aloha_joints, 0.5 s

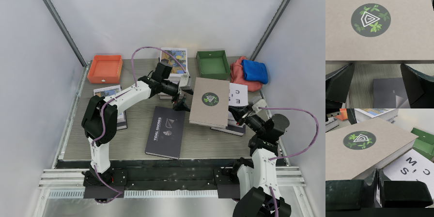R joints -29 42 15 22 -65 -8, 265 -275 199, 81 59 -4, 59 -80 9, 0. L joints -38 114 90 -18 59 40, 315 -101 186, -21 -92 -32, -97 24 -4, 92. Camera -112 24 853, 50 1 -87, -1 -100 -2
[-0.663, 1.985, 1.575, -0.309, 1.031, 0.690, 0.99, -0.507, 0.727, 0.270, 0.390, -1.130, -0.142, 0.00]

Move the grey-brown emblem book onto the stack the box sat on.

[-0.850, 2.471, 2.277, -0.082, 1.060, 0.378, 1.00, -0.788, 1.236, 0.543, 0.449, -1.407, -0.286, 0.00]
